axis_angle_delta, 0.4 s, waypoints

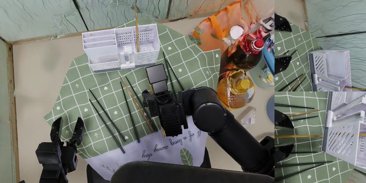R 338 -45 89, 46 5 -89, 11 -99 0, 5. L 274 231 160, 82 -12 -57, -17 -99 -3, 19. Camera 176 35 908, 21 -3 -98, -16 -99 0

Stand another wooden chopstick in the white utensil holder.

right position: 0.1 0.3 1.9; rotation: 0.23 -0.97 0.08 3.6; gripper: 0.0
left position: 0.0 0.0 0.0; gripper: 2.0
